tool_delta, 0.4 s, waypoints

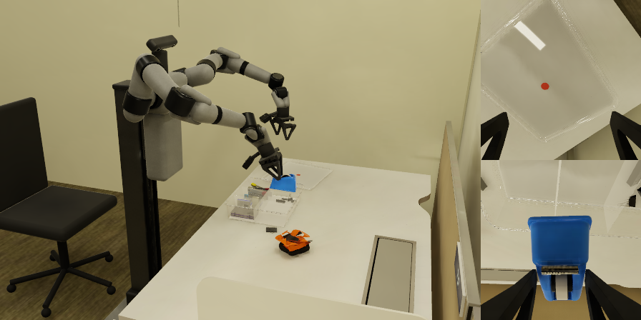R 145 682 1703, 45 89 -10, 23 -1 97, 43. L 191 654 2123, 0 100 0, -42 0 91, 89. Camera 850, 0 34 94, 100 0 0

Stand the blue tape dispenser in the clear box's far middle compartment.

R518534503505500509488 L501500500500500500500
